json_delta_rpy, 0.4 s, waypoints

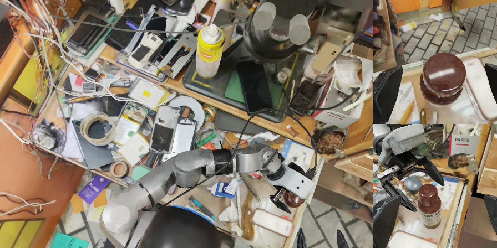R 163 -288 135, 90 35 -26, 35 -93 -5, 82. L 231 -236 57, -25 -79 -55, -96 30 1, 81. Camera 95 25 914, 23 10 -97, 41 -91 0

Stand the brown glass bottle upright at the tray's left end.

{"right": {"position": {"x": 0.0, "y": 0.2, "z": 0.2}, "rotation": {"roll": 0.0, "pitch": 0.0, "yaw": 0.1}}, "left": {"position": {"x": -0.1, "y": -1.8, "z": -5.4}, "rotation": {"roll": 0.4, "pitch": -0.2, "yaw": -0.2}, "grip": 1.00}}
